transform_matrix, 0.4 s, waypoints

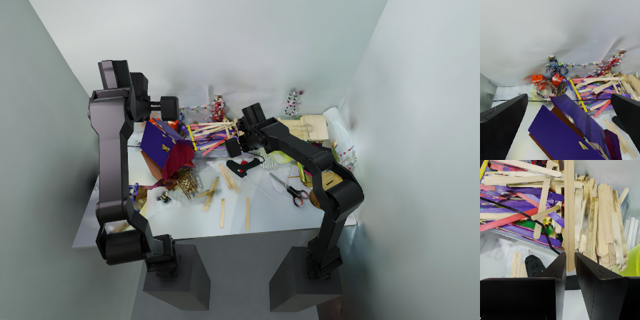R 401 -7 122, 53 26 -81, 43 -90 -1, 7. L 351 270 339, 75 -2 -66, -1 -100 2, 86. Camera -178 23 863, 56 -1 -83, 1 -100 2
right matrix: 0.734 0.427 0.528 0.401 0.343 -0.904 0.256 -0.007 0.587 -0.006 -0.810 0.122; gripper: 0.007
left matrix: 0.660 -0.010 0.751 0.351 0.011 -1.000 -0.023 0.270 0.751 0.023 -0.660 0.339; gripper: 0.086

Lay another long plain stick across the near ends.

right matrix: 0.585 0.721 0.372 0.317 0.646 -0.691 0.325 0.003 0.491 0.050 -0.869 0.095; gripper: 0.002
left matrix: 0.659 -0.008 0.752 0.351 0.012 -1.000 -0.021 0.270 0.752 0.023 -0.659 0.339
